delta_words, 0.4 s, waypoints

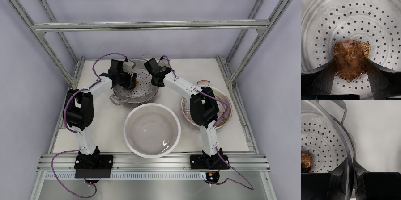R 27 817 609, 7 75 65, 95 14 -27, 9. L -145 845 626, 41 71 57, 85 -7 -52, 65. Camera 953, -2 86 51, 100 2 0

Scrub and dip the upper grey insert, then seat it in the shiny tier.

R right 0 tipaway 0 close 9 L right 5 down 14 away 50 tipnear 4 ccw 2 tipleft 2 close 40
